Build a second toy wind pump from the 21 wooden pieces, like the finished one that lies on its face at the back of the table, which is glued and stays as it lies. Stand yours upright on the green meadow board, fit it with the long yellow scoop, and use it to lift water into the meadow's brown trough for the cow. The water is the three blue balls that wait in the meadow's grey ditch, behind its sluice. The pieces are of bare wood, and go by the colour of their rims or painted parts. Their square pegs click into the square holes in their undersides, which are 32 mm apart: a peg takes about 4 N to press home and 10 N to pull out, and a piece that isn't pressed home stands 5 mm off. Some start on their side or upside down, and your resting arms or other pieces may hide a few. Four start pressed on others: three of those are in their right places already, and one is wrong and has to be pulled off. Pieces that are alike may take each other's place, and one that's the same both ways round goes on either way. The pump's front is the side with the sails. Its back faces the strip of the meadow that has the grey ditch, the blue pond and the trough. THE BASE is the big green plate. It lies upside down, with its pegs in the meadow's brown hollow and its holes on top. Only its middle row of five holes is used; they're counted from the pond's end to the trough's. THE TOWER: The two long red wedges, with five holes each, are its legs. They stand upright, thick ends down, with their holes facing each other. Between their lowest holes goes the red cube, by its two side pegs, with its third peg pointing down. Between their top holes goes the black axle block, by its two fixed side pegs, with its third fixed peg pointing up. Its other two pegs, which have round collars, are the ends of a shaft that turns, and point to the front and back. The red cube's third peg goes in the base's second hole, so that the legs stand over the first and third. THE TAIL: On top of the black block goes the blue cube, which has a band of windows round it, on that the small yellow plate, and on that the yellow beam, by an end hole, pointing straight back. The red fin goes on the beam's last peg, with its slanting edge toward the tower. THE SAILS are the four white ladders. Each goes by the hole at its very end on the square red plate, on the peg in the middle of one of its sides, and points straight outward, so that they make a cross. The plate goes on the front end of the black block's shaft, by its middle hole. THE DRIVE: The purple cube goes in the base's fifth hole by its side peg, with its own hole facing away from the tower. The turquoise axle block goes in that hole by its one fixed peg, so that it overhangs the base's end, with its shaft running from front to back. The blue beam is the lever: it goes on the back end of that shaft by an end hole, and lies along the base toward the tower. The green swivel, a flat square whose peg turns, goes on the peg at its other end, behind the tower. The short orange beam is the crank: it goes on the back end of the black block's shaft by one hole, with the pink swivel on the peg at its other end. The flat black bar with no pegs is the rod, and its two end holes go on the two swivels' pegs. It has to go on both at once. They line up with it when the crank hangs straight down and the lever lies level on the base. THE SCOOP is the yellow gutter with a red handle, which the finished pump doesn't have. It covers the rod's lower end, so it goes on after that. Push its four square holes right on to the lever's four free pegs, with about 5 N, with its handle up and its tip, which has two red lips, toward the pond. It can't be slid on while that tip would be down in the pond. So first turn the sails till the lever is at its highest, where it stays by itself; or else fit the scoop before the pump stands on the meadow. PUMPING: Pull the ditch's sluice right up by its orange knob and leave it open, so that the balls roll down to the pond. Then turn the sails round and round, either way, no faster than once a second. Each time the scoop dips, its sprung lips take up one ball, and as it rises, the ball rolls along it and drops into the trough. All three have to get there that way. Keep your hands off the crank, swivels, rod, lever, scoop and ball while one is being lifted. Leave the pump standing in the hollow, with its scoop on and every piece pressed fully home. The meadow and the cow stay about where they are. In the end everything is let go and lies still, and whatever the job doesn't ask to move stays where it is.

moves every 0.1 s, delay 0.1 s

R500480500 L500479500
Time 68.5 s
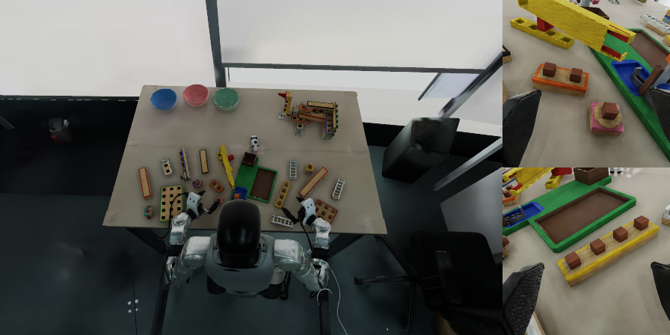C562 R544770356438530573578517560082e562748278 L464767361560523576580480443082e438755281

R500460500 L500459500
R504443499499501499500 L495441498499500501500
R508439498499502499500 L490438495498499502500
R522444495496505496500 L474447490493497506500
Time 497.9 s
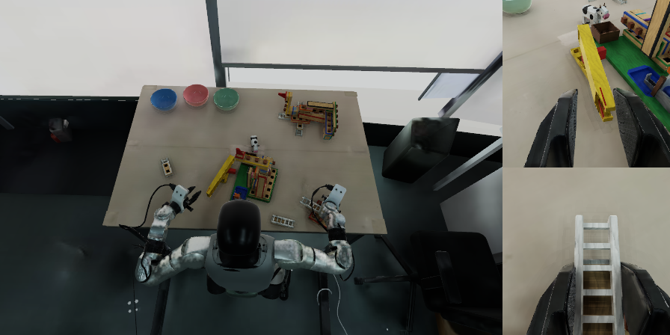C562 R593773362539570560584498446031e576731290 L452750361557530576580499440027e422737280

hold
R500499501
R499501500
hold
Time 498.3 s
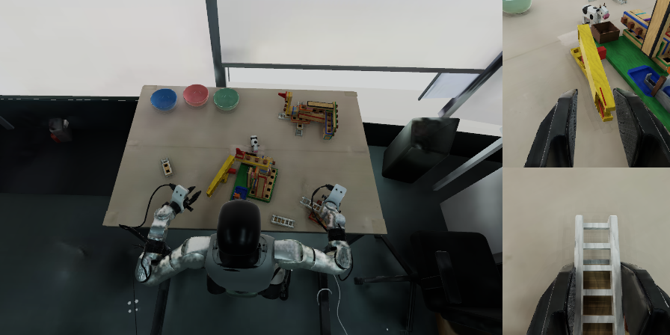C562 R593772362540570560584498446031e575732290 L452750361557530576580499440027e422737280

R499502500
R499504499
R499504498
R500504498
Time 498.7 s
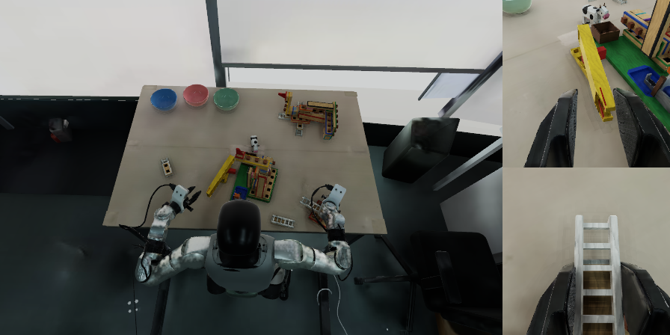C562 R593773362540569560584498446031e575732290 L452750361557530576580499440027e422737280

R500504498
R499504498
R499504498
R499505498
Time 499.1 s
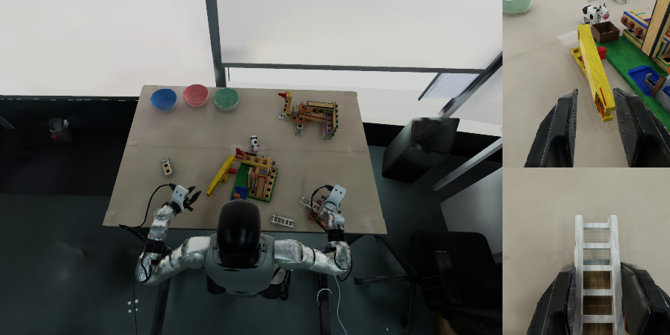C562 R593773361541569560584498446031e575732290 L452750361557530576580499440027e422737280

R499507498
R499506498
R499507497
R500500500500500500490
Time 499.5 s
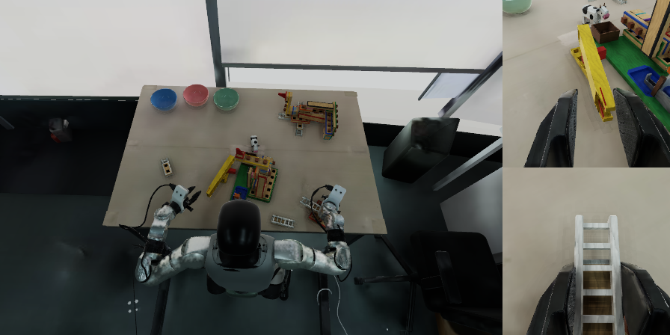C562 R593773362541568561584498446031e575733290 L452750361557530576580499440027e422737280

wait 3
R499499500
R499497500
R498497500499500501490
R498498499498500502490
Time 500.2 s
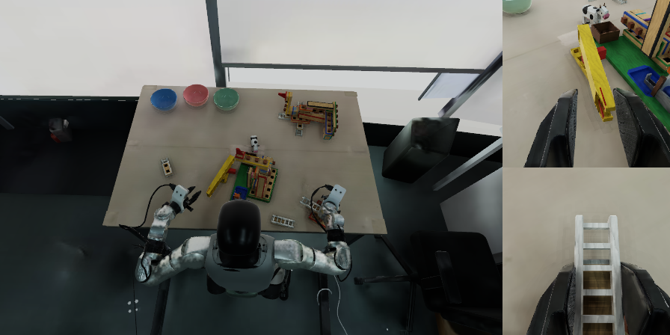C562 R593772362541568561584498446031e575733290 L452750361557530576580499440027e422737280

R498499499
hold
hold
hold
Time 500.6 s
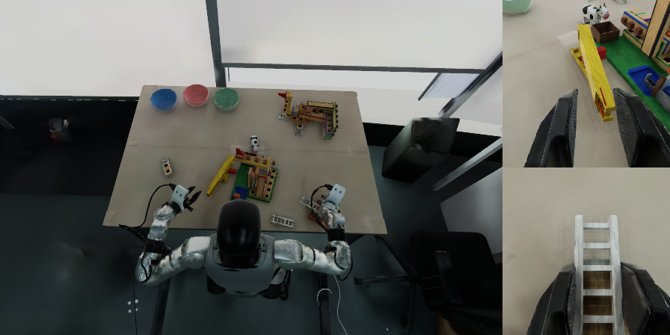C562 R592772362539570560585498447031e575732290 L452750361557530576580499440027e422737280

hold
hold
hold
hold
